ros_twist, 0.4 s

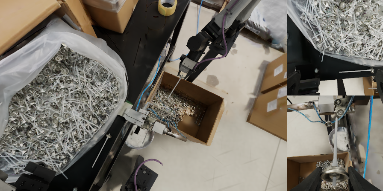R 81 -109 39, -2 74 -68, 100 3 0, 31. L 278 499 313, 48 0 -88, 3 -100 1, 90. Camera 88 232 783, 13 -20 -97, -84 -54 0

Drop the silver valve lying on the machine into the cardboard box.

right_twist: {linear: {x: 0.001, y: 0.001, z: 0.002}, angular: {x: 0.01, y: 0.00, z: 0.00}}
right_gripper: {position: 0.046}
left_twist: {linear: {x: 0.000, y: 0.000, z: 0.000}, angular: {x: 0.00, y: 0.00, z: 0.00}}
left_gripper: {position: 0.090}
